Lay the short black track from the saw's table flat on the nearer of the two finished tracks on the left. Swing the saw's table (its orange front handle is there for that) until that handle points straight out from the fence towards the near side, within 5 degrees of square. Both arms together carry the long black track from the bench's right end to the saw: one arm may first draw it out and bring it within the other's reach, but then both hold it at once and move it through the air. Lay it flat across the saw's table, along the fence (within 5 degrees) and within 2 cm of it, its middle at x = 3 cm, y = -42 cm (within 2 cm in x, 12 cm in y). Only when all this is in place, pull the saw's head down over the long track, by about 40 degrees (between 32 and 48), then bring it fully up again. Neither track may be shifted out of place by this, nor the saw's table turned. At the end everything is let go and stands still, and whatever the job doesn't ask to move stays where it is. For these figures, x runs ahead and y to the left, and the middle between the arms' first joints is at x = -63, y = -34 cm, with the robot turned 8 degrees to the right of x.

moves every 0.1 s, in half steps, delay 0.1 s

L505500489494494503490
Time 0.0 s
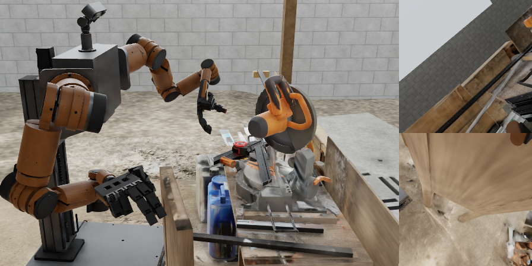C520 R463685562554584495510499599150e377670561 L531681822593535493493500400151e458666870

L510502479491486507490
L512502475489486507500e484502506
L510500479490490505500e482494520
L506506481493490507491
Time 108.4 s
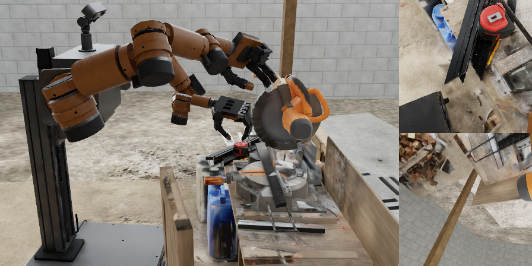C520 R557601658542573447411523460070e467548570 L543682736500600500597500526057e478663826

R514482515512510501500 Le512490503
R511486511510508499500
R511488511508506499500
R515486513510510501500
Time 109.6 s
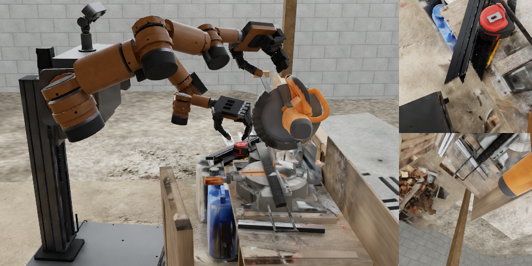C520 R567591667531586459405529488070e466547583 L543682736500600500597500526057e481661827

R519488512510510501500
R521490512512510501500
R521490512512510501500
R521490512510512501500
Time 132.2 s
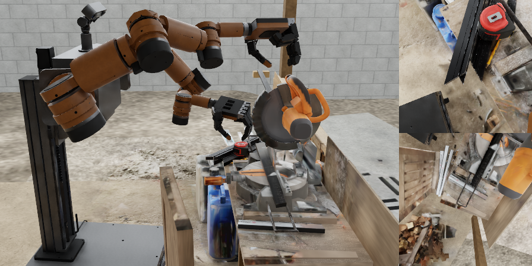C520 R573582657517597484406521527064e462543586 L543682736500600500597500526057e486656828

R498498496
R498498496
R498498498
R498498498
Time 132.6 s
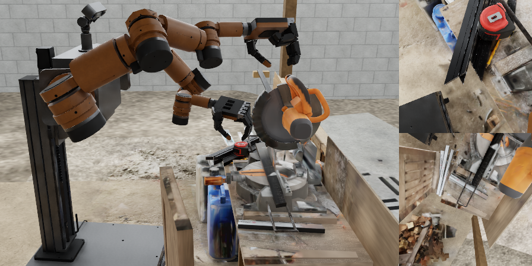C520 R573582656517597484406521527064e462543585 L543682736500600500597500526057e486656828

hold
hold
hold
hold
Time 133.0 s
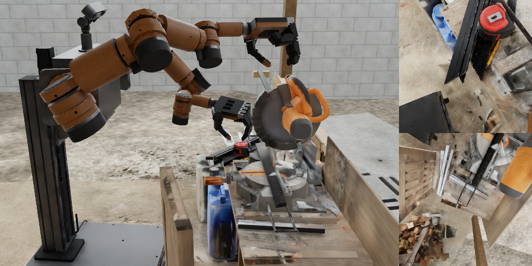C520 R572582656517597484406521527064e462542585 L543682736500600500597500526057e486656828

hold
hold
hold
hold
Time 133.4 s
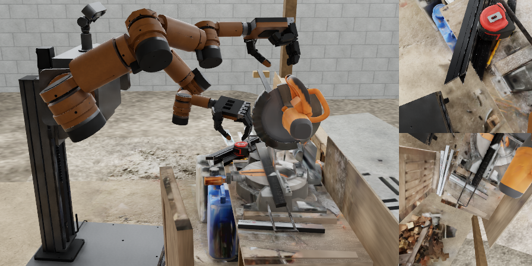C520 R572582656517597484406521527064e462542585 L543682736500600500597500526057e486656828

hold
hold
hold
hold
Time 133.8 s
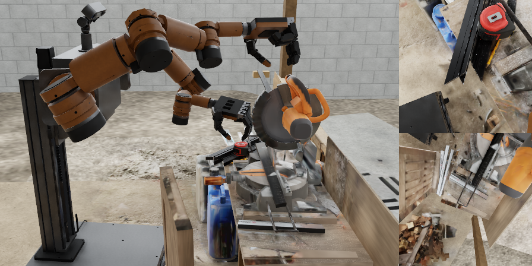C520 R572582656517597484406521527064e462542585 L543682736500600500597500526057e486656828

hold
hold
hold
hold
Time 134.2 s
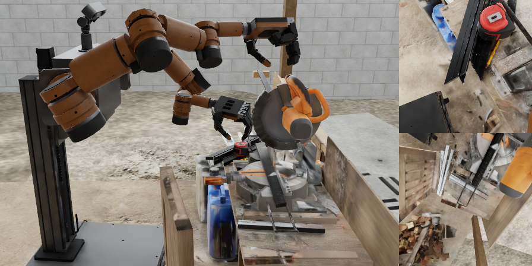C520 R572582656517597484406521527064e462542585 L543682736500600500597500526057e486656828

done
